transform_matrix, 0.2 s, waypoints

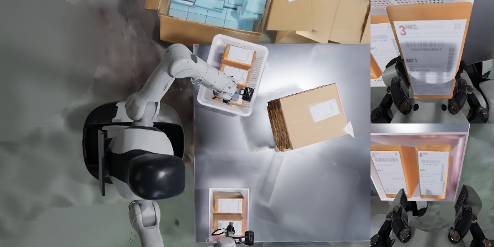R 428 -420 232, 26 0 -96, -1 -100 0, 99. L 427 313 196, 21 -6 -97, -29 -96 0, 90. Camera 185 220 2000, 0 -3 -100, 100 -1 0
right matrix: 0.965 -0.010 0.263 0.428 -0.010 -1.000 -0.001 -0.420 0.263 -0.001 -0.965 0.232; gripper: 0.099
left matrix: 0.932 -0.291 0.215 0.427 -0.284 -0.957 -0.064 0.313 0.224 -0.001 -0.975 0.196; gripper: 0.090

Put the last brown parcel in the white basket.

right matrix: 0.965 -0.011 0.264 0.427 -0.011 -1.000 -0.001 -0.419 0.264 -0.002 -0.965 0.232; gripper: 0.098
left matrix: 0.935 -0.291 0.203 0.424 -0.285 -0.957 -0.061 0.314 0.212 -0.001 -0.977 0.167; gripper: 0.050
